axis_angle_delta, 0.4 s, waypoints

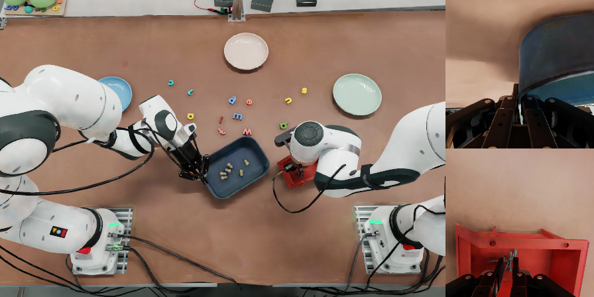R 216 -219 55, 4 -19 -98, 41 -89 19, 16. L 164 140 58, -60 -46 -66, 50 -86 14, 5. Camera -50 57 1034, 33 1 -94, -1 -100 -2

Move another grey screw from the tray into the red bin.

right position: -0.5 4.7 5.8; rotation: 0.52 -0.01 0.85 3.5; gripper: 0.8
left position: 0.0 0.0 0.0; rotation: 0.04 -0.99 -0.13 0.1; gripper: 0.0
